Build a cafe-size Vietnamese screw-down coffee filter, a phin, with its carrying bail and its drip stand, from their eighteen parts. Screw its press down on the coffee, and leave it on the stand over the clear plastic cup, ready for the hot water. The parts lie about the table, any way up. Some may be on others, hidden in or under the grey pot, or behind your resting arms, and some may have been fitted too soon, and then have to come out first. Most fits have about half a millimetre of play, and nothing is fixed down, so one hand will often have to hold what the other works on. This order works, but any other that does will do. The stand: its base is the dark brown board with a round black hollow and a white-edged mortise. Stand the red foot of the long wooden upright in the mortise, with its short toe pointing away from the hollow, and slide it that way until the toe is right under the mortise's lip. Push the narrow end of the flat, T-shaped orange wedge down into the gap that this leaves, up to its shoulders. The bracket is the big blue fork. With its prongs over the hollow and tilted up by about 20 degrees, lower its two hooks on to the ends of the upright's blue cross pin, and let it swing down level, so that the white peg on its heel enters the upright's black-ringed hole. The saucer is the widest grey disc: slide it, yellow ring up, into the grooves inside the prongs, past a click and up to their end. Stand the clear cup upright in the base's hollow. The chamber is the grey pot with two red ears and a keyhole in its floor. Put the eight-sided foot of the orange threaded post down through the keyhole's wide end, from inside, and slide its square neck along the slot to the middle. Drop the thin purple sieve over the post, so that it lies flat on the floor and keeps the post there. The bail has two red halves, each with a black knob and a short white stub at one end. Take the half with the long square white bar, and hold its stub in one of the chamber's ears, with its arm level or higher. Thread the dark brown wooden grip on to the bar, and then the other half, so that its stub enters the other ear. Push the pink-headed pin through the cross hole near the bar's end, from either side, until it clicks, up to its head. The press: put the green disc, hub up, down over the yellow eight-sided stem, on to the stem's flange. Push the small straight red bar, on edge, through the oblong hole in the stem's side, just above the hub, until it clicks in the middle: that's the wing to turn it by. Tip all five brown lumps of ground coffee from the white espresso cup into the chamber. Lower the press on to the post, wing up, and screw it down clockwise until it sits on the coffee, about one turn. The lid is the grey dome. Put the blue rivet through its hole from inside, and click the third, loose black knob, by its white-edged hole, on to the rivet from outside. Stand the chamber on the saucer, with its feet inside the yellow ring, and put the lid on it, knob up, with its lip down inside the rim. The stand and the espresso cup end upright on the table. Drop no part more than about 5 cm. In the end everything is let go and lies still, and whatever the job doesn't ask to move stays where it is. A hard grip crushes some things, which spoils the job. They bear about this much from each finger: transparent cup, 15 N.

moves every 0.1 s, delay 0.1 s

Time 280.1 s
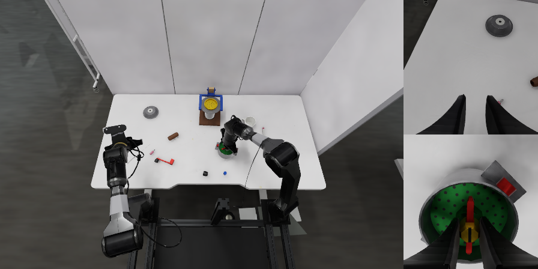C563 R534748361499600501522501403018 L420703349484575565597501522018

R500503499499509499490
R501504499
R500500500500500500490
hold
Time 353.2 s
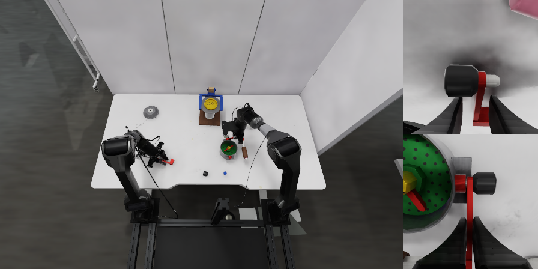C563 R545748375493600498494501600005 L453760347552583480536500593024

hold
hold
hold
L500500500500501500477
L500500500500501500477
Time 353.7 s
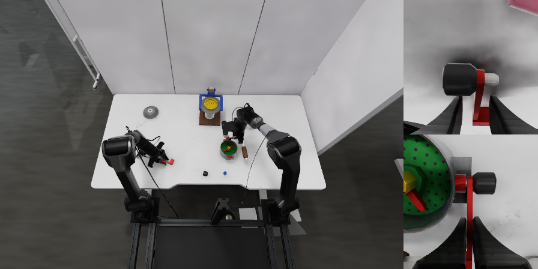C563 R545748375493600498494501600005 L453760346552583480536500593011

L500500500501500501490
hold
hold
hold
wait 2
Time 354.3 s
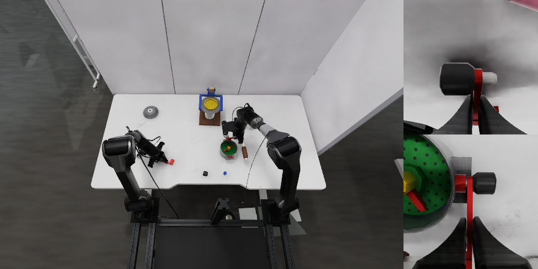C563 R545748375493600498494501600005 L454760346552583480537500593005

hold
hold
hold
L500487500
L500474500
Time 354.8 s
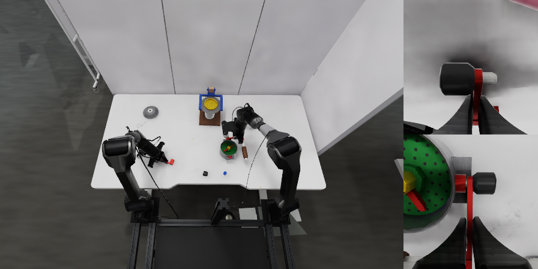C563 R545748375493600498494501600005 L454760346551584480537499593005

L504453505508499501497
L509436510515500501497
L518424515524500500497
L524421516529500498497
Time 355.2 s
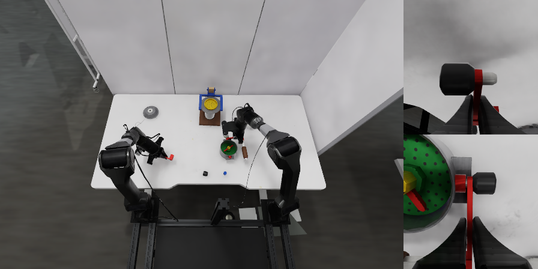C563 R545748375493600498494501600005 L455743350549587495536485592005

L539427518529499493497
L552433520526498488497
L565444521519496484497
L571450521515496481497
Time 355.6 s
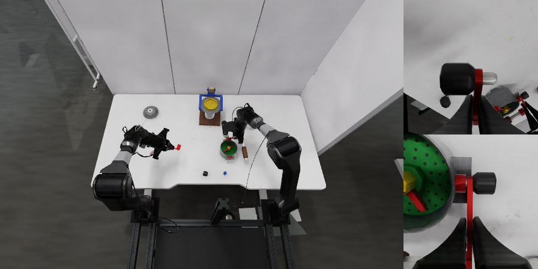C563 R545748375493600498494501600005 L471723354557580519533457584005

L576457516508495479497
L579462511503495477497
L581469504497495477497
L582476499492495478497
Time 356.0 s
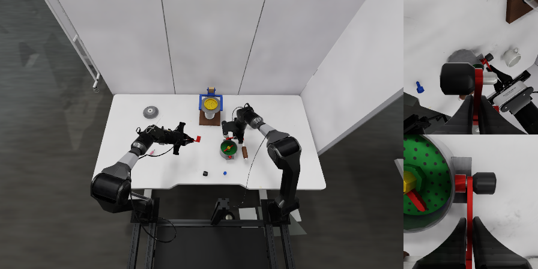C563 R545748375493600498494501600005 L496713356572565525519448583005

L582483491488494481497
L581488486485494482497
L578497478483493485497
L576503473481493487497
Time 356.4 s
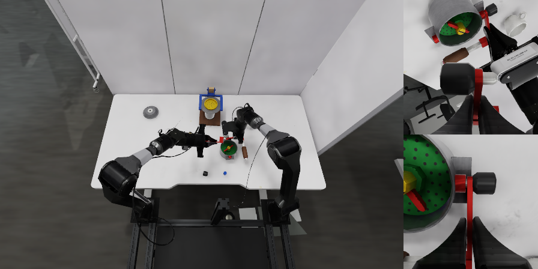C563 R545748375493600498494501600005 L522712350581556520506459591005

L570514467480493492497
L565522464479493495497
L553537465480493500497
L544548468481493504497
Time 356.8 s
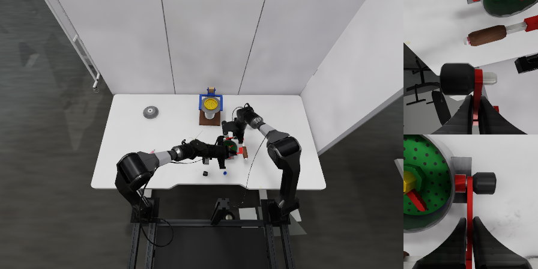C563 R545748375493600498494501600005 L542723337581557514498480598005

L531554476484494507497
L522556483487495509497
L514544496491496507497
L510533506493497505497
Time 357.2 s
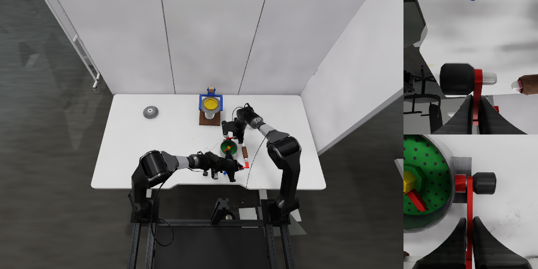C563 R545748375493600498494501600005 L549744329572569508494494600005

L507514516496498501497
L505501521
L505494516
L506492509499501497497
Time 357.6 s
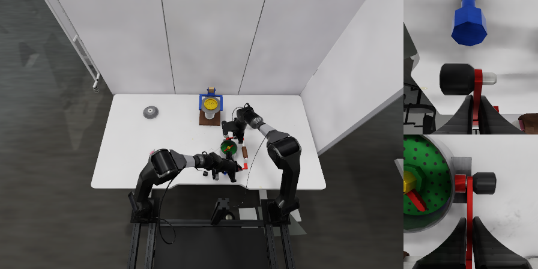C563 R545748375493600498494501600005 L548749334569572509490496599005

L506492502499502497497
L507492500498502497497
L506492500499502497497
L506492500499502497497
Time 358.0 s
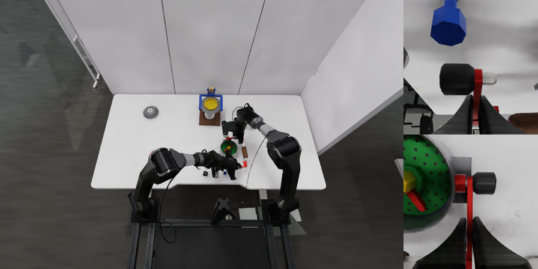C563 R545748375493600498494501600005 L549749335569572509491497599005

L505494500499502498497
L503496501
L501498501
hold
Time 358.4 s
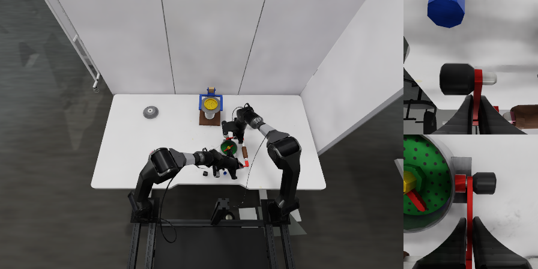C563 R545748375493600498494501600005 L550747335571570507492498600005

hold
hold
L500500502
L500499506500501499497
L500500508
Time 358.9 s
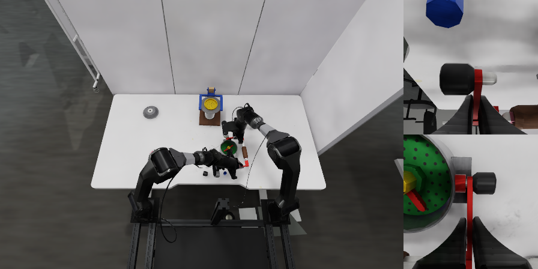C563 R545748375493600498494501600005 L550747335571570507492498600005

L500500509
L499500508
L499500509
L498501509
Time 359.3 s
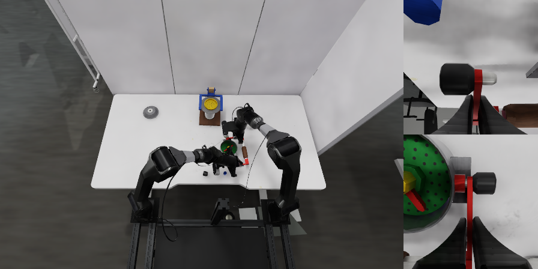C563 R545748375493600499493501600005 L550747337572570506494499600005

L498500510
L499500511
L498500513
L498500515
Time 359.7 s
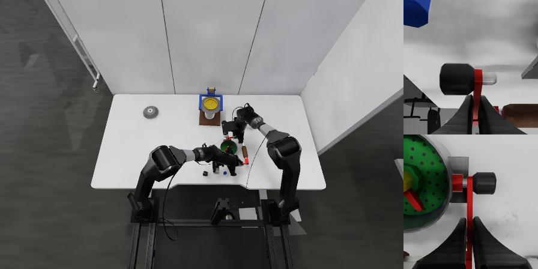C563 R545748376493600500493500600005 L550747338572570504496499600005

L498499516501497500497
R500500498 L497499518501496500497
R500500498 L497499520502496500497
R500500498 L497499519502496500497
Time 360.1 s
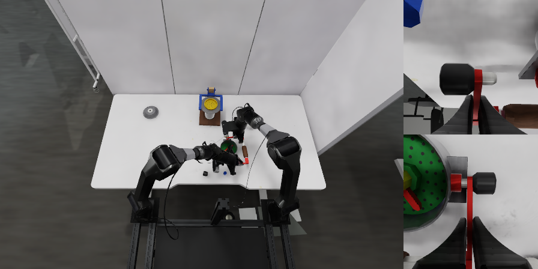C563 R545748376493600500492499600005 L551747339572570501498501600005

R499500497 L497499518502495500497
R499500497 L497499517502495500497
R499500497 L497499517502494501497
R499500497 L497499517502494501497
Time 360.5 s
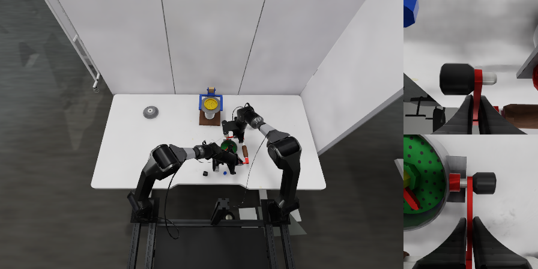C563 R545748376493600501492499600005 L551747339572570500499501600005

R499500497 L500500500500500500497
R499500497 L500500500
R499501497
R499500497
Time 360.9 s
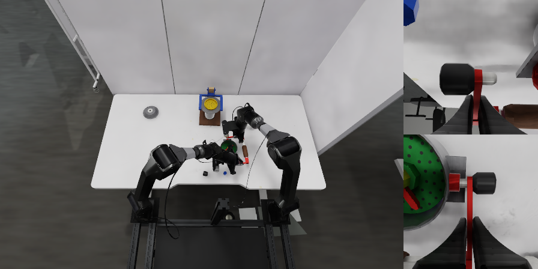C563 R546748376493600500493499600005 L551747339572570500499501600005

R499500498
R499501498 L499499501
R499501498 L498499501
R499500498 L498498501
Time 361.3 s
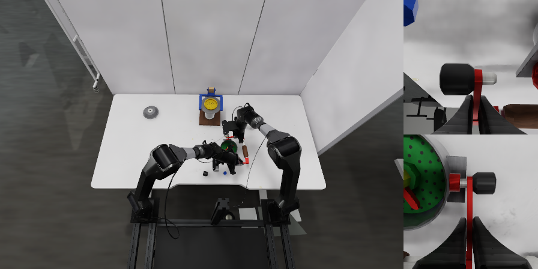C563 R546748376493600500493499600005 L551747339572570500500501600005

R499500498 L498498501
R499501498 L498498502
L498498503
L498498503
L498497504
L497498505
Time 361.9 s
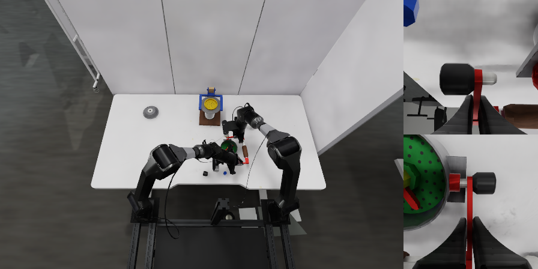C563 R546748376493600500493499600005 L551747339572570499500501600005

L497498505
L497499506
L498499507
L498499507
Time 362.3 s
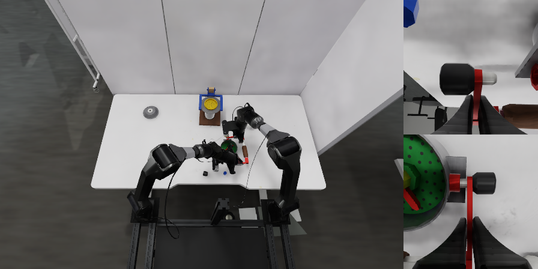C563 R545748375494600499494501600005 L550747340572569500499502600005

R500499503 L500499503
R500499503 L500499503
R500500502 L500499502
R500499502 L500499502
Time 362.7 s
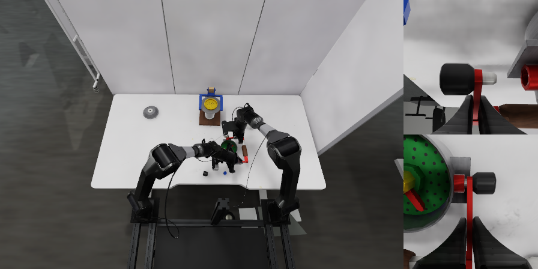C563 R545748375494600499494501600005 L550747340572569500499501600005

R500499502 L500499502
R500500502 L500499502
R500500502 L500499502
hold
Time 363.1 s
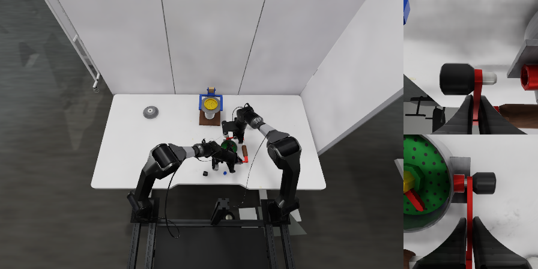C563 R545748375494600499494501600005 L550747341572570500499502600005

hold
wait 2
L500499501501498500497
L500499500501496500497
L500499500502495500497
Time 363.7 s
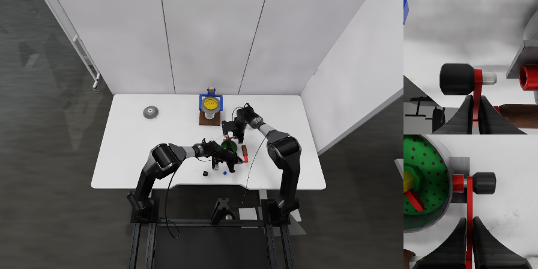C563 R545748376493600499493500600005 L550747341572570500498501600005

L500499499502494500497
L499499500501496500497
L499499501
L500499494
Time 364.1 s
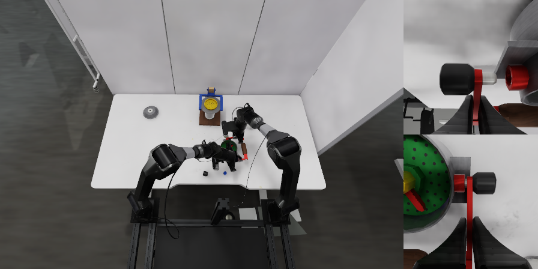C563 R545748375493600499493500600005 L550747344571570508491498600005

L500499494
L500499494
L501499495
L501499495
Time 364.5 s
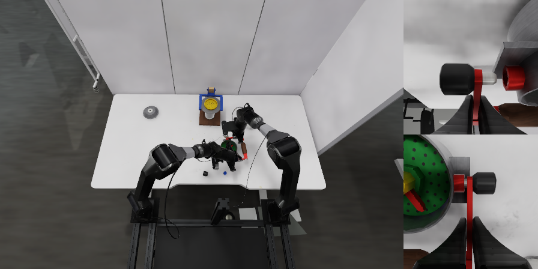C563 R545748375493600499493500600005 L550747344571570507492498600005

L501499495
L501499494
L501499494
L501499494
L501499493
L501499494
L501500495
L501500495
L501500495
L501500495
L501500496
L501500496
L500500498
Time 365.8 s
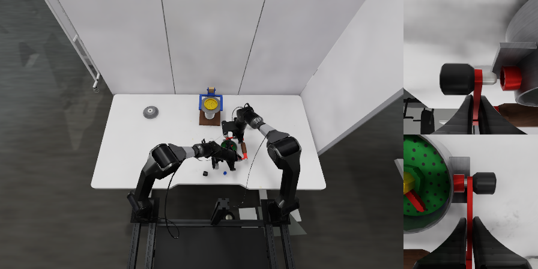C563 R545748375493600499494501600005 L549747344571570507492498600005

L500500498
L500500498
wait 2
L500500500
L500499502
L500499504
L499499506
L499500508
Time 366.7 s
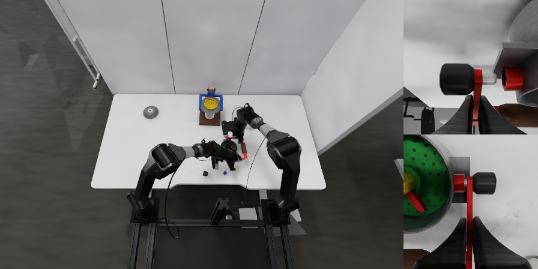C563 R545748375493600499494501600005 L549747344571570506492500600005

L500500509
L500500510
L500500511
L500500510
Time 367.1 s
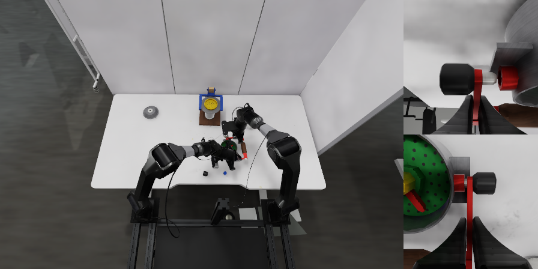C563 R545748375493600499494501600005 L549747345571570505493500600005

L500500510
L500500509
L500500508
L500500508
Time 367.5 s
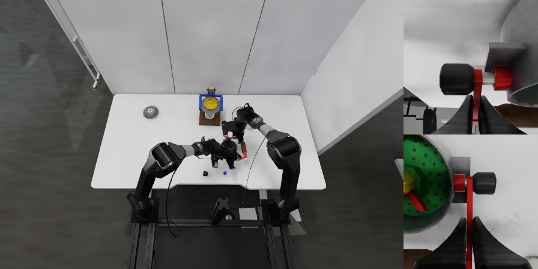C563 R545748375493600499494501600005 L549747346571570504494500600005

L500500508
L500500508
L500500507
L500499504
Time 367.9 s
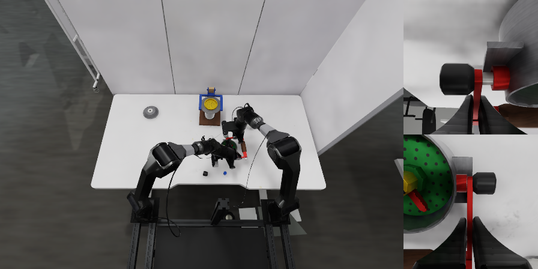C563 R545748375493600499494501600005 L549747347571570505493500600005

L500499503
L500499503
L500499503
L500499502
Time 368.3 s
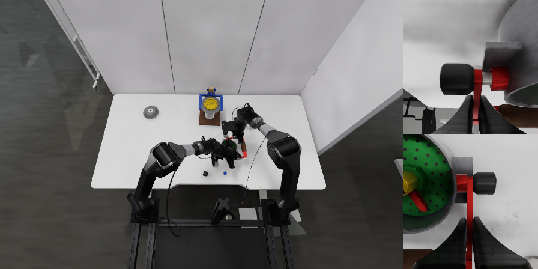C563 R545748375493600499494500600005 L549747347571570505493500600005

hold
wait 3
L501500501
L500500502
L500500504
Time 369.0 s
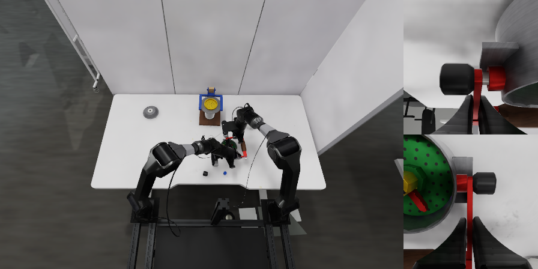C563 R545748375493600499494500600005 L549747348571570505493500600005

L500500504
L500500504
L500500504
L499500504
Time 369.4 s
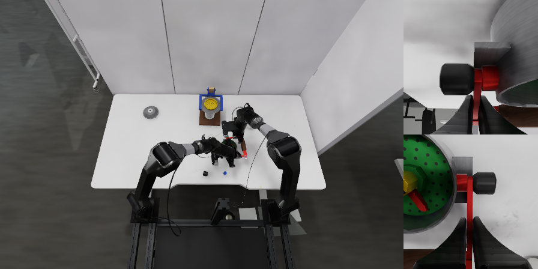C563 R545748375493600499493500600005 L549747348571570505494499600005

L499500504
L500500502
L500500501
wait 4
L500500500500499500514
L500500498500499500509
L500500498500500500505
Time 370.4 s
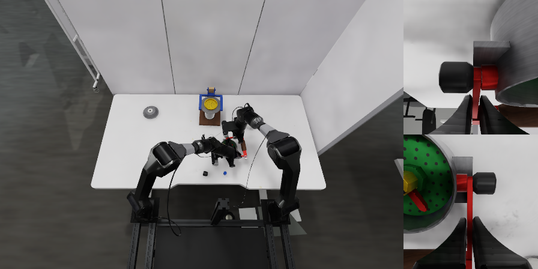C563 R545748375493600499493500600005 L549747350572570506493499600014

L499502496
L499502496
L499502495
L500502495
L499502496
L499502497
L499502497
L499502497
L499502498
